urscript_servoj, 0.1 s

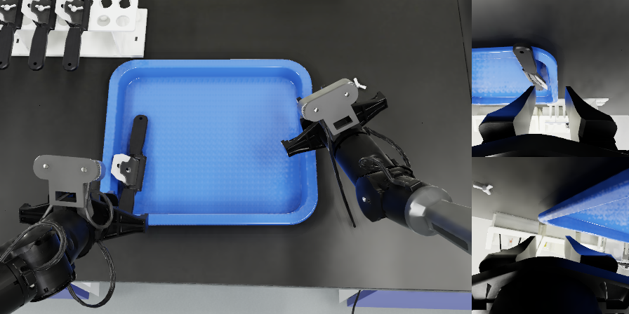R joints 30 101 -37 15 -29 -18, 385 -120 69, 83 31 -47, -42 89 -16, 36. L joints -45 66 -29 35 38 -67, 218 201 87, 62 -4 -78, 6 100 -1, 38. Camera -3 0 846, 35 0 -94, 1 -100 0
servoj([0.5291, 1.7651, -0.6445, 0.2609, -0.5031, -0.3180]) # right
rq_move(148) # right
servoj([-0.7902, 1.1491, -0.4986, 0.6131, 0.6705, -1.1742]) # left
rq_move(141) # left

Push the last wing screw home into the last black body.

servoj([0.4309, 1.8489, -0.5821, 0.1124, -0.7621, -0.2065]) # right
rq_move(151) # right
rq_move(140) # left
